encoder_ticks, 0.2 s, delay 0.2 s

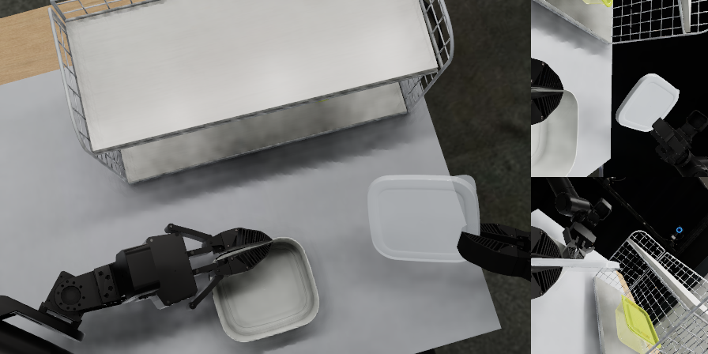R joints 30 -88 55 -118 -85 -46 43, 186 -209 135, 50 86 -10, 54 -39 -75, 6. L joints 8 47 -32 -109 16 -6 -49, 252 23 66, 1 -95 -31, -100 -1 0, 1. Camera 198 31 965, 15 -4 -99, -27 -96 0
2387,1044,2669,702,1083,1528,2535,6,2136,2579,1687,805,2228,1983,1495,1

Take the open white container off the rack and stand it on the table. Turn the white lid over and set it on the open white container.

2351,991,2611,615,785,1887,2631,0,2133,2568,1681,825,2224,1969,1492,0
